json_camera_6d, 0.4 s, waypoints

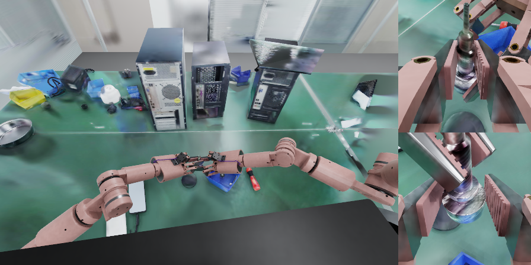R -3 132 715, -79 17 59, 30 -74 60, 36. L -3 112 681, 70 -3 72, 54 68 -50, 14. Base. Head -6 50. Camera 756, 2 -63 -78
{"right": {"position": [-0.003, 0.132, 0.715], "rotation": [-0.542, -0.648, -0.535, 0.296, -0.744, 0.600], "gripper": 0.036}, "left": {"position": [-0.003, 0.112, 0.681], "rotation": [0.473, -0.732, -0.491, 0.538, 0.681, -0.497], "gripper": 0.014}, "base": [0.000, 0.000, 0.000], "head": [-0.103, 0.873]}

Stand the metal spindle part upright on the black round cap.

{"right": {"position": [-0.003, 0.131, 0.714], "rotation": [-0.542, -0.648, -0.535, 0.296, -0.743, 0.600], "gripper": 0.056}, "left": {"position": [-0.003, 0.112, 0.681], "rotation": [0.473, -0.732, -0.491, 0.538, 0.681, -0.497], "gripper": 0.000}, "base": [0.000, 0.000, -0.001], "head": [-0.103, 0.871]}
